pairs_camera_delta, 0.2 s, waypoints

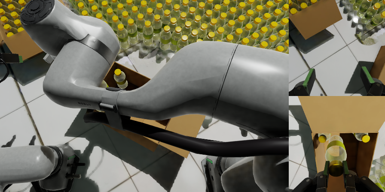R -171 -51 643, 5 30 95, 46 -85 25, 30. L -470 -125 630, 6 -17 98, 100 -3 -6, 90. Camera 925, -3 -28 -96

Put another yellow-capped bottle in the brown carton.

R: position x=-2 y=+11 z=+52 rotation rx=+0.9 ry=-0.9 rz=+0.6 grip=-30
